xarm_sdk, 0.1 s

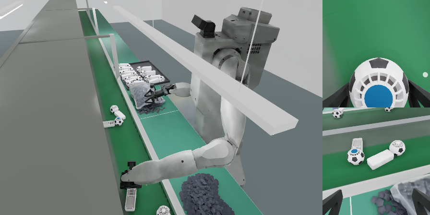R 449 -246 142, 93 1 -36, 0 -100 -3, 89. L 558 421 14, -3 -51 -86, -100 9 -1, 68. Camera 471 1087 965, -9 -82 -56, -99 11 0
right.set_servo_cartesian([449.3, -246.2, 142.3, -175.3, -68.8, -4.5])
right.set_gripper_position(843)
left.set_servo_cartesian([558.4, 421.2, 13.7, -179.0, -30.5, -95.5])
left.set_gripper_position(638)

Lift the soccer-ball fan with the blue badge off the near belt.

left.set_servo_cartesian([556.4, 420.1, 11.5, -179.7, -30.2, -95.3])
left.set_gripper_position(257)
